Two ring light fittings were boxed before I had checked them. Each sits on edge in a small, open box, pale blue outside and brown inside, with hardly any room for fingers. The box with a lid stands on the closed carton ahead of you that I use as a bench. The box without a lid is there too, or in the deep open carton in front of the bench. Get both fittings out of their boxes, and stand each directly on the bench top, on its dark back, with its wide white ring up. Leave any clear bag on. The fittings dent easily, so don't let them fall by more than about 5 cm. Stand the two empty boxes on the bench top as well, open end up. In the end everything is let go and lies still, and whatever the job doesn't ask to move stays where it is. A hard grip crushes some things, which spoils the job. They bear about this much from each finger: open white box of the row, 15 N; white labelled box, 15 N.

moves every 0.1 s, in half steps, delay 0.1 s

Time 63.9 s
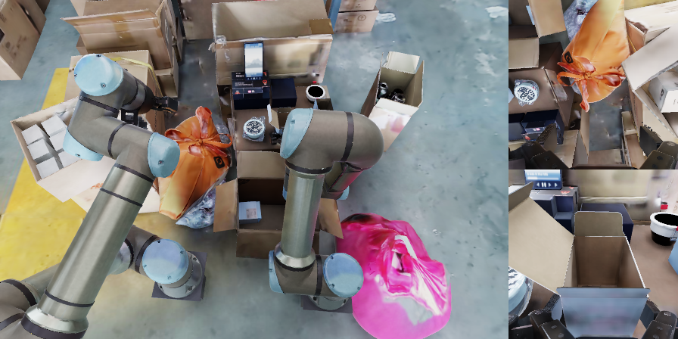C560 R535756442493554584600500508085 L433669395504587549400500506088

hold
hold
hold
R499492490
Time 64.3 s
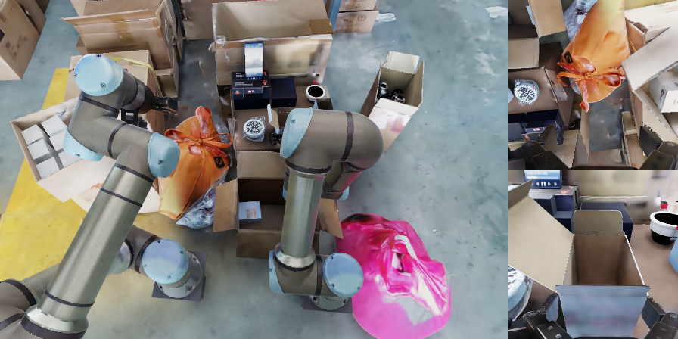C560 R535756442494554584600500507088 L433669395504587549400500506088

R500482482
R503464462
R506452450
R508438435
R507434432
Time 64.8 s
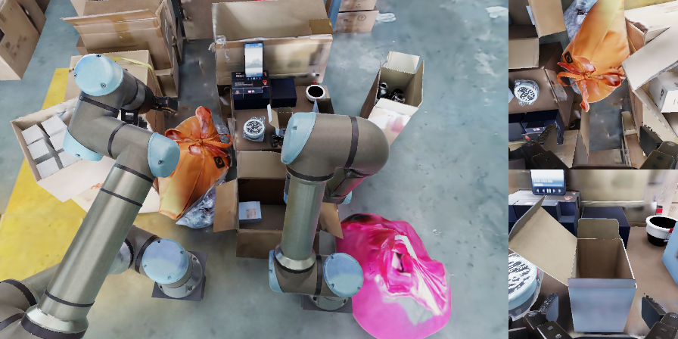C560 R536750434494554584600500508088 L433669395504587549400500506088

R506434434
R506440438
R506454452
R505466464
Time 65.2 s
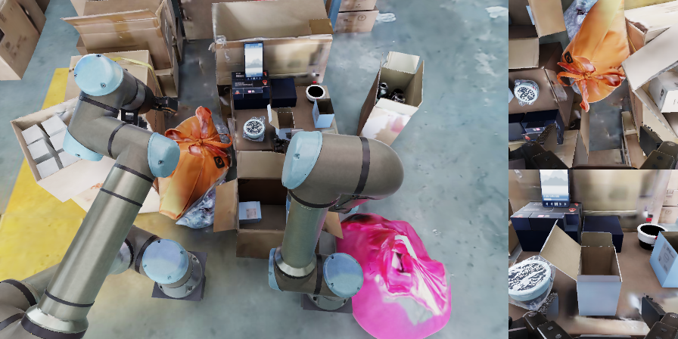C560 R536739423494554584600500508088 L433669395504587549400500506088

R502484484
R501492492
hold
hold
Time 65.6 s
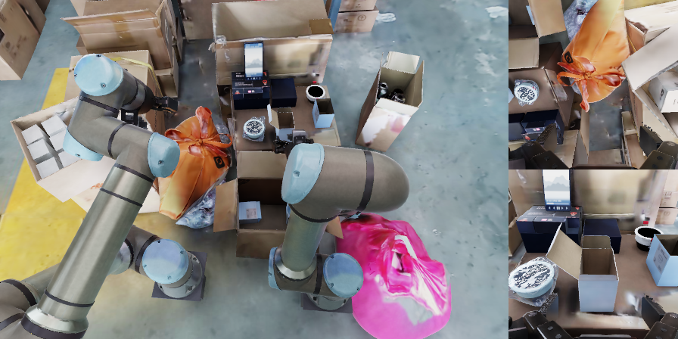C560 R537736420494554584600500508088 L433669395504587549400500506088

hold
hold
hold
hold
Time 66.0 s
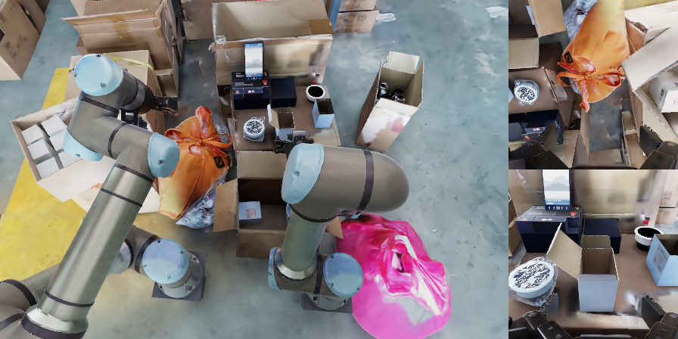C560 R537736420494554584600500507088 L433669395504587549400500506088

hold
hold
hold
hold
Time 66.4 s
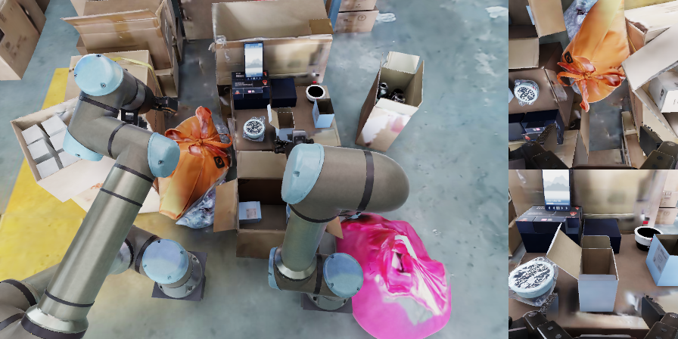C560 R537736419494554584600500507088 L433669395504587549400500506088

hold
hold
hold
hold
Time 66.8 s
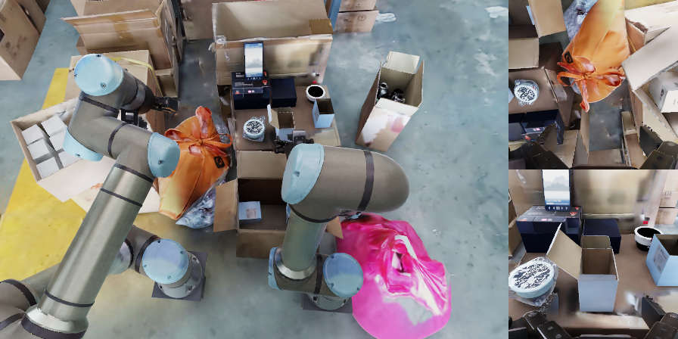C560 R537736419494554584600500507088 L433669395504587549400500506088

done
